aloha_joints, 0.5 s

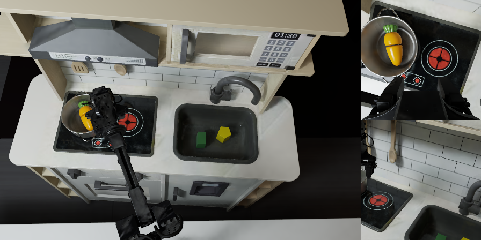R joints 23 9 -13 -1 80 10, 350 145 115, 22 10 -97, 24 -97 -4, 49. Camera 0 0 843, 43 -5 -90, 0 -100 5
[0.407, 0.162, -0.227, -0.016, 1.388, 0.169, 0.97]

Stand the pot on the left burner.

[0.430, 0.055, -0.154, -0.048, 1.455, 0.188, 0.99]
